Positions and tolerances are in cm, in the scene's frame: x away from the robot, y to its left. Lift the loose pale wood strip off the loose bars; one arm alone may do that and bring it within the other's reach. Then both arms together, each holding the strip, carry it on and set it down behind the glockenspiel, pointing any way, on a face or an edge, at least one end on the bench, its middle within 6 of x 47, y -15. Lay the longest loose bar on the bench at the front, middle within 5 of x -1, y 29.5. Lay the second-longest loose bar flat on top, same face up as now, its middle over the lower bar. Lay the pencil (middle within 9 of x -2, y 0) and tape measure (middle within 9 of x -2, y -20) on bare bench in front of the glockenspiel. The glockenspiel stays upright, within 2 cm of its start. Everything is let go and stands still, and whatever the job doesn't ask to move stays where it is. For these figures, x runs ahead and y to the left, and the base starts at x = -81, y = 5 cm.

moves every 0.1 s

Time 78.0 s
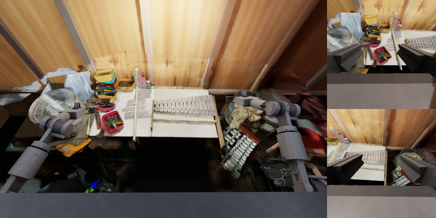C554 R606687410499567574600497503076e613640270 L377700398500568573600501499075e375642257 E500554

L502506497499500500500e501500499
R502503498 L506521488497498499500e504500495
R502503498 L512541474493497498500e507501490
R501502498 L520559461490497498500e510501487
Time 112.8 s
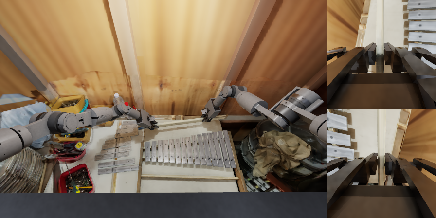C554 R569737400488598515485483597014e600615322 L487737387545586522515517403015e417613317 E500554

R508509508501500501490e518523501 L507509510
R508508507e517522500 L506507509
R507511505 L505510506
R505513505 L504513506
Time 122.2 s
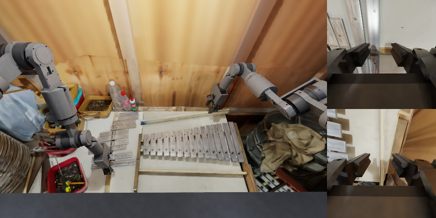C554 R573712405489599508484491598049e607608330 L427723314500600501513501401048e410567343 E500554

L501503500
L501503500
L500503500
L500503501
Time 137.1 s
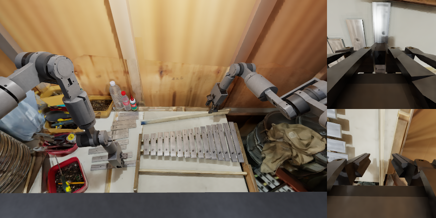C554 R573712405489599508484491598049e607608330 L439733319500600501512501401000e424572337 E500554

L500500500500500500505
L500501500500500500505
L501499500500500500540
L501498499500500500540
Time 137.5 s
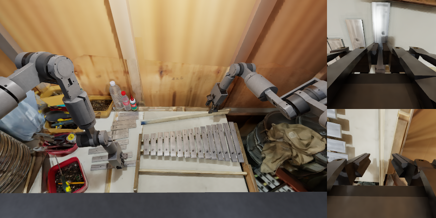C554 R573712405489599508484491598049e607608330 L439733319500600501512501401019e424572337 E500554

L501498500500501500532
L500499500500501500512
hold
L500502501
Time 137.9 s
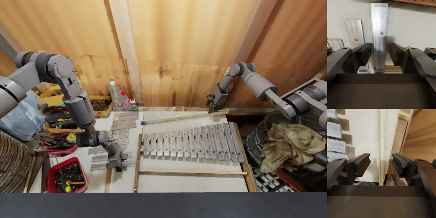C554 R573712405489599508484491598049e607608330 L439732319500600501512501401040e424572337 E500554

L500503501
L500502500
L500502500
L500503500
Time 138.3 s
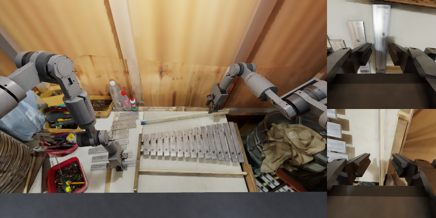C554 R573712405489599508484491598049e607608330 L439732320500600501512501401040e424572337 E500554

L501502500
L500502500
hold
L500502500
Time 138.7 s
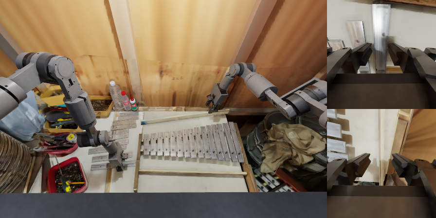C554 R573712405489599508484491598049e607608330 L439733320500600501512501401040e425573337 E500554

hold
L500502500
hold
L500502500
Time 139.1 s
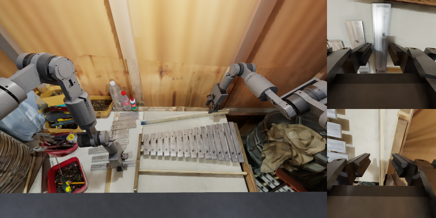C554 R573712405489599508484491598049e607608330 L439734320500600501512501401040e425573337 E500554

hold
L500502500
hold
L500502499
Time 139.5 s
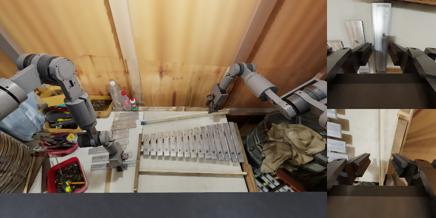C554 R573712405489599508484491598049e607608330 L439734320500600501512501401040e425574336 E500554

hold
L500502500
hold
L500502500
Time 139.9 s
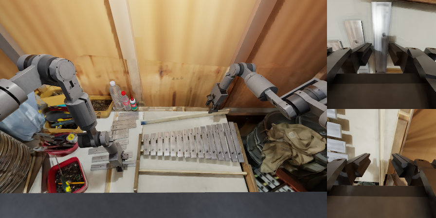C554 R573712405489599508484491598049e607608330 L439735320500600501512501401040e425574336 E500554

L500500500
L500500500
L500500500
L500499500
hold
L500498501
L500497501
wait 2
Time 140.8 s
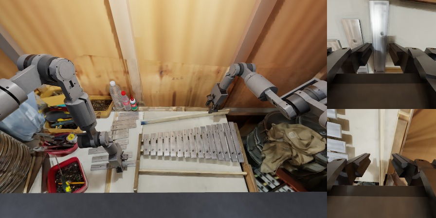C554 R573712405489599508484491598049e607608330 L439734319500600501512501401040e425574336 E500554

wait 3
L500499500
L500499500500499500460
L500500500500499500460
L500500499500500500468
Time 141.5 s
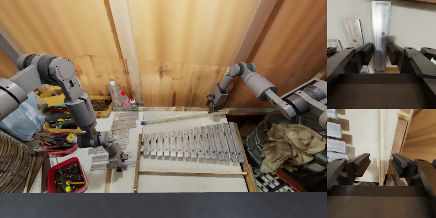C554 R573712405489599508484491598049e607608330 L439734319499600501511501401033e424573337 E500554

L500500500500500500468
L500500500500500500468
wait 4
L497498498
L494497496
L494497494
L494497494500501500490
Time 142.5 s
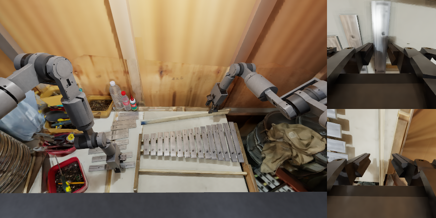C554 R573712405489599508484491598049e607608330 L437733317499600501511501401033e423573337 E500554

L496497490500506500490
L499498487500511500490
L500499486500513500490
L500499492500507500490
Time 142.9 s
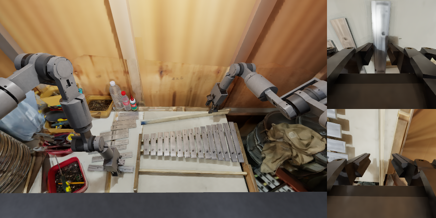C554 R573712405489599508484491598049e607608330 L436732312500600501498501400033e423573337 E500554

L500500492500506500490
L500500488500509500490
L500500486500510500490
L500500489500508500490
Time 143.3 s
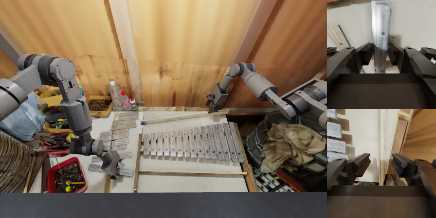C554 R573712405489599508484491598049e607608330 L437731308500600501486501401033e426574336 E500554

L499500488500508500490
L499500487500509500490
L500500486500509500490
L500501488500507500490
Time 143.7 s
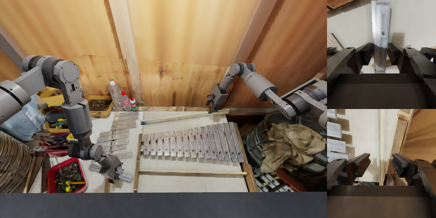C554 R573712405489599508484491598049e607608330 L437731303500600502474502403033e428575335 E500554

L499501487500507500490
L499500486500508500490
L500500485499508500490
L500501488500506500490
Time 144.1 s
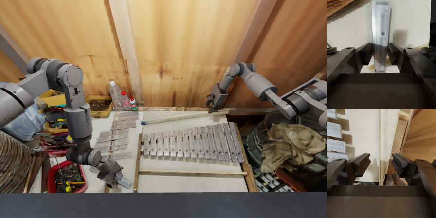C554 R573712405489599508484491598049e607608330 L437731298500600501464501407033e431576333 E500554

L501501489500506500490
L502501486500506500490
L502500486500506500490
L502500488500505500490
